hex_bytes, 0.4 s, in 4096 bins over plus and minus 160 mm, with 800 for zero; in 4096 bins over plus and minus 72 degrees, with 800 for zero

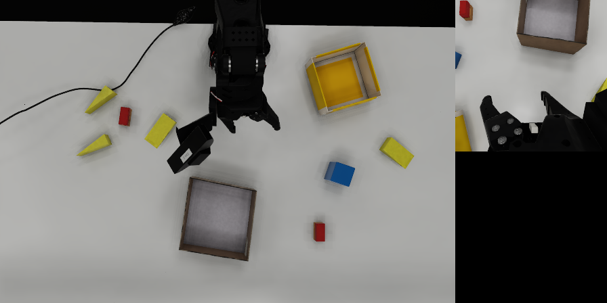R 29 651 48, 1 89 -46, -100 2 2, 61. Camera 738, 1 100 2, 100 -1 0

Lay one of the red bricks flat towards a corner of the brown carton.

B2E67E8B68647FB7B0B9C
